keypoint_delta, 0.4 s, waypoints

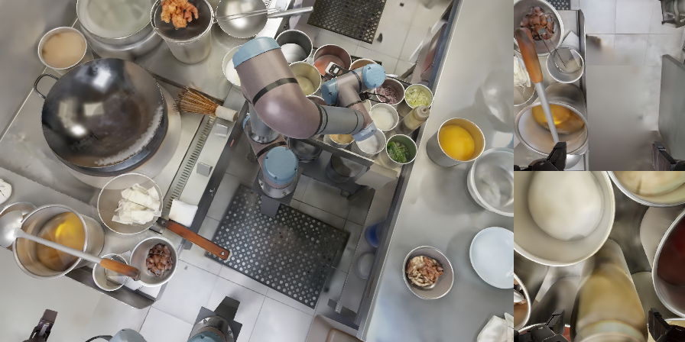R 307 1240 672, -20 91 37, -88 0 -47, 88. L -528 895 -177, -43 88 19, -38 1 -92, 88. Camera 1338, 0 97 25, 100 0 0

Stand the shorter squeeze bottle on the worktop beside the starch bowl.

R499499501465501479536501517
